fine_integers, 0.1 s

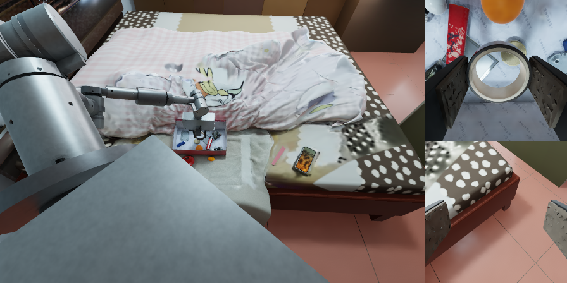R 729 -409 272, 74 -1 -68, -1 -100 0, 78. L 521 543 83, 8 7 -99, -64 77 0, 47. Base. Head 42 53. Camera 68 41 914, 45 41 -80, 67 -74 0
72892,-40865,27183,28757,-205,12614,7792,52115,54343,8253,-10318,28569,628,4748,0,0,0,7293,9244

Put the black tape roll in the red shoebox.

72883,-40880,27177,28760,-223,12579,7790,53869,58282,6664,-10346,28277,820,4119,-1,0,5,7282,9244
